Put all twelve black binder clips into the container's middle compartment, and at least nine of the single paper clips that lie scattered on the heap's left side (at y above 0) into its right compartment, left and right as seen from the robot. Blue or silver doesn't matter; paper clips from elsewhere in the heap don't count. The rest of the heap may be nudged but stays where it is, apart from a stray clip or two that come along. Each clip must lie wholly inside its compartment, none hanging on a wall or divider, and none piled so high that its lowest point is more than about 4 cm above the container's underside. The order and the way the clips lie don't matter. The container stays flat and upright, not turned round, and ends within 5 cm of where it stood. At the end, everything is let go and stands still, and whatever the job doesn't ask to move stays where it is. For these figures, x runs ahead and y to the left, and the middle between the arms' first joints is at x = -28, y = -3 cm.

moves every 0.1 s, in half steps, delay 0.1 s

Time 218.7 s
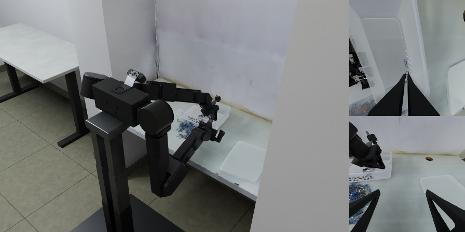C534 R557775617561536571576499435100e490787522 L563792664545589498563467430006e469725656

hold
L500500500502500501519
L500500500502500501519
L501500498500502500512
hold
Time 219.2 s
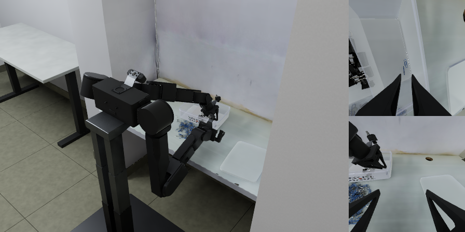C534 R557775617561536571576499435100e490787522 L563792664545589498563467429023e469725656

hold
hold
hold
L486470498
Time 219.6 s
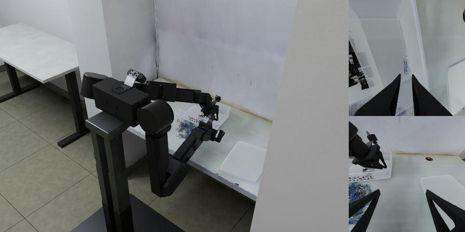C534 R557775617561536571576499435100e490787522 L563792664545589498563467429024e469725656

L474442495
L465412490502506496500
L458404487502508496500
L453420478505516498500
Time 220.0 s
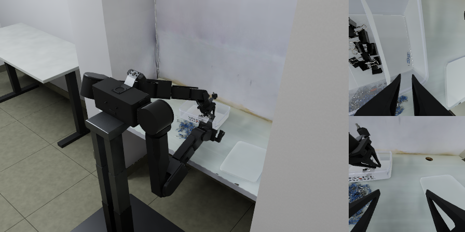C534 R557775617561536571576499435100e490787522 L556785664542591499566469431024e462725664

L442452473508522502500
L442478473508520506500
L436492482509518509500
L432498480509520509500
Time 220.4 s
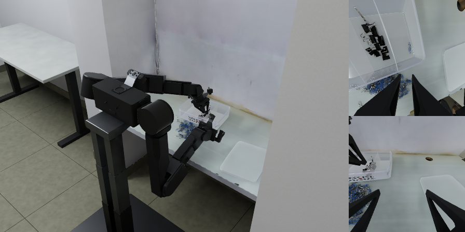C534 R557775617561536571576499435100e490787522 L545777660538592498559474424024e453721673

L425496481509522509500
L423498485509522509500
L426500484509522509500
L427504482508522510500
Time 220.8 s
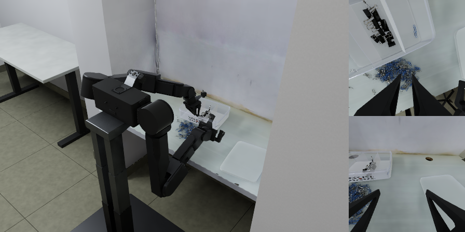C534 R557775617561536571576499435100e490787522 L531779656531595498550482415024e446720678

L427508482508522510500
L426510484507522510500
L423512485506522511500
L423514485506522511500
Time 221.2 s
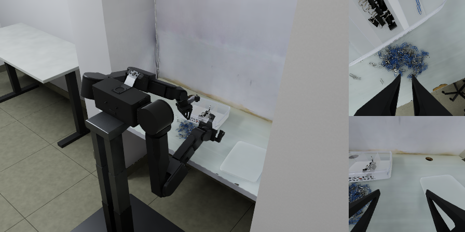C534 R557775617561536571576499435100e490787522 L517782653523597498539489409024e439718682

L426512484507522510500
L424512483504522511500
L422514482503522512500
L423514485504520511500
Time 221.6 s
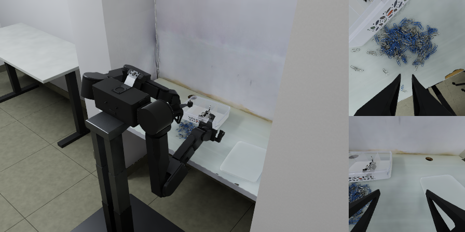C534 R557775617561536571576499435100e490787522 L503786650514599499526495404024e433716685

L422514482504522511500
L422514482503522512500
L422516484501520512500
L429514487502520510500
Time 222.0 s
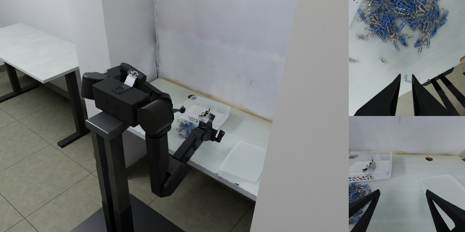C534 R557775617561536571576499435100e490787522 L489791646506600500513499401024e429715687

L451506491501512507500
L464510492500508504500
L470516493500508504500
L463522494499508506500
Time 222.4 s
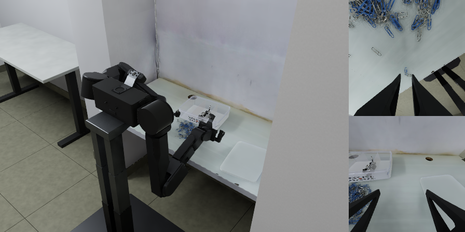C534 R557775617561536571576499435100e490787522 L482793645502600500505500400024e426715687

L472514498500506504500
L479516497
L486518496
L488520497
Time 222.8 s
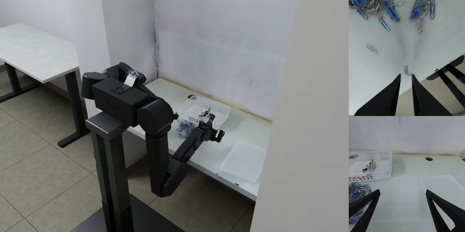C534 R557775617561536571576499435100e490787522 L478797644500600501501501400024e426716687

L491518500
L496518505
L495518506
L494518504
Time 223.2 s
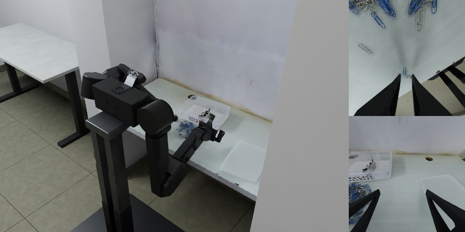C534 R557775617561536571576499435100e490787522 L478800644500600500501500400024e425717687

L495510502
L495504502
hold
hold
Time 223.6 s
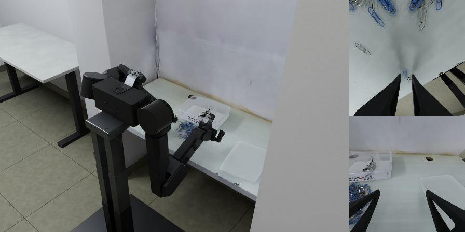C534 R557775617561536571576499435100e490787522 L477801644499600500501500400024e425719687

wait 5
L500504500
L502510501
L499514502
L499516502
L498516499
L500516500
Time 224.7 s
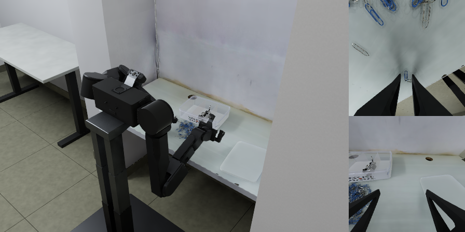C534 R557775617561536571576499435100e490787522 L477803645499600501501501400024e425719687

L501516498
L500500500
hold
L500498500
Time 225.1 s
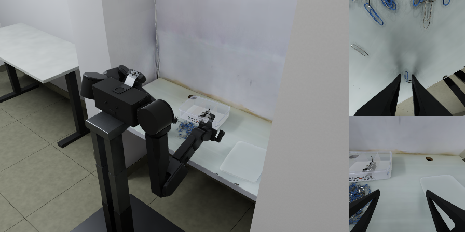C534 R557775617561536571576499435100e490787522 L477804645499600501501501400024e425719687

hold
L500496500
L498494499
L499494497
L498496495498500499482
L498496495498502499482
L498496495500500500493
L499496497
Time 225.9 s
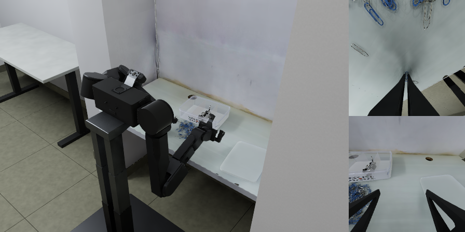C534 R557775617561536571576499435100e490787522 L477804645499600501501501400005e425719687

L499498493
L498498495
L498498495
L498496495
L498496495
L498498495
L499498493
L499498493
L498496495
L498496495
L498498495
L499498493
L498498495
L498496495
L498496495
L498498495
L499498493
L498498495
L498496495
L498496495
L499496493
L499498493
L498498495
L498498495
L498498495
L498498495
L498498495
L506474496498500499500
L513452500499498497500
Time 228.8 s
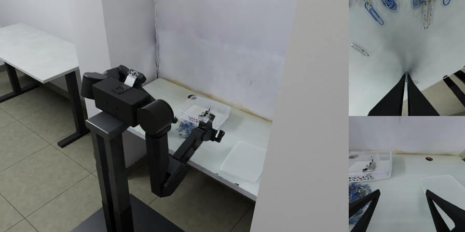C534 R557775617561536571576499435100e490787522 L477803645499600501501501400005e425719687

L549440509499490488500
L577440515499482482500
L580454517499478484500
L579464514498480486500
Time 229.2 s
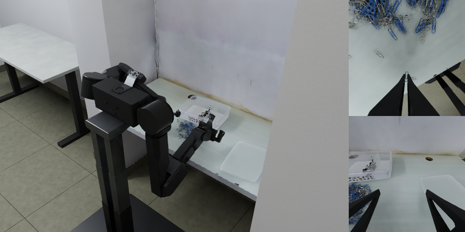C534 R557775617561536571576499435100e490787522 L485794646505600500509500400005e426716687

L576468522500480487500
L573468523499480488500
L578466522498480486500
L578466522498480486500
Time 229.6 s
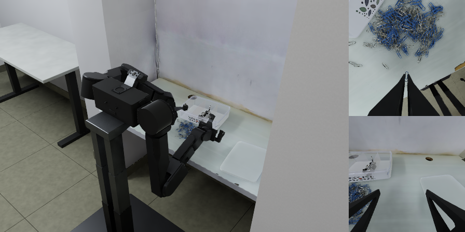C534 R557775617561536571576499435100e490787522 L498788649514599500521497402005e431716686

L573466523497480488500
L574466521497480488500
L574464521496480485500
L576466522495480487500
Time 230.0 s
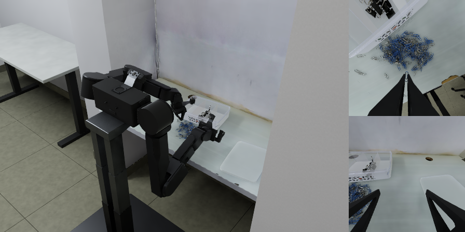C534 R557775617561536571576499435100e490787522 L510783652522598501531494405005e436716684

L573470523494478489500
L574472521495478487500
L575476519493480486500
L574486521491480487500
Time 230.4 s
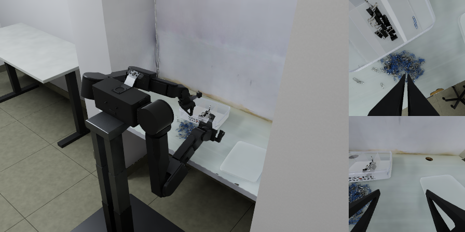C534 R557775617561536571576499435100e490787522 L526776655533595502543487411005e442717681

L573488523492480490500
L570496519489480491500
L573500518490480489500
L570502519490480489500
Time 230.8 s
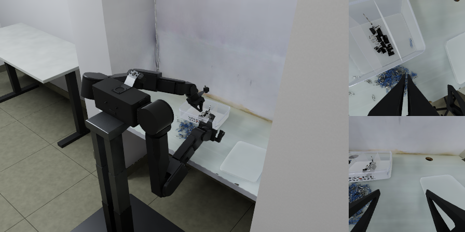C534 R557775617561536571576499435100e490787522 L541772659542591503551479417005e450718676

L569512518489480491500
L570518521488480492500
L554522516489484495500
L539542516492488498500
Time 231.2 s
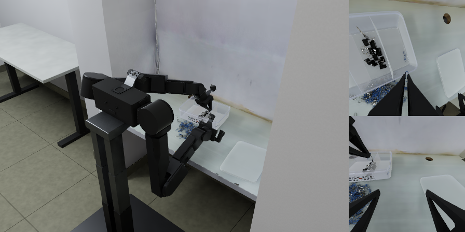C534 R557775617561536571576499435100e490787522 L554772662548588503557472423005e457720670

L530562516494492499500
L522574514495492502500
L509548509494492504500
L507536510497494503500
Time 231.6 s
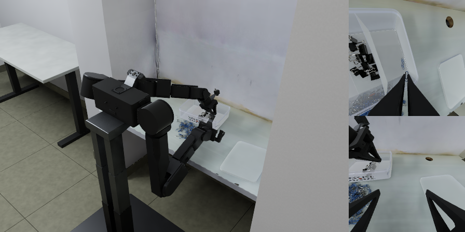C534 R557775617561536571576499435100e490787522 L561782664550586503559469425005e463724663

L511532509
L510536507497496503500
L508536502497496503500
L505532504497496503500
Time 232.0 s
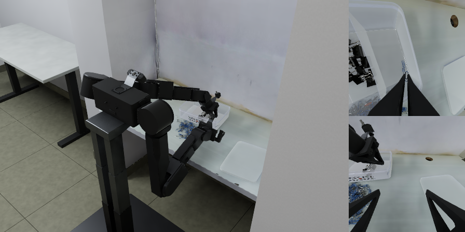C534 R557775617561536571576499435100e490787522 L563786665550586503559468426005e465725660

L503526503
L500524504
L502522501
L503524499
